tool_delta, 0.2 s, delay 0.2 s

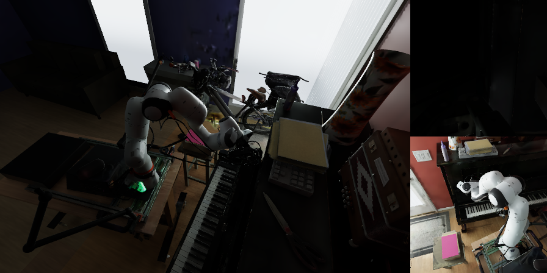R 299 886 682, 57 79 -24, -73 62 28, 46. Camera 1102, 0 70 71, 100 0 0

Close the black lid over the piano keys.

R501497512502500501501
